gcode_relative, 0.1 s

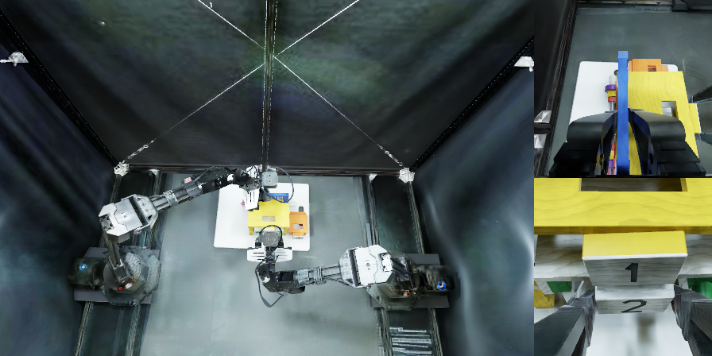R 139 -21 76, 84 1 -55, 2 -100 1, 42. L 257 -13 163, 0 -62 -79, -100 -1 1, 10. Camera -177 10 1254, 42 -2 -91, 2 -100 3

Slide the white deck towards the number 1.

T1 G91 G1 X0.0 Y0.0 Z0.0 A0.0 B0.0 C0.0 S0.0
T2 G91 G1 X0.0 Y0.0 Z0.0 A0.0 B0.0 C0.0 S0.0
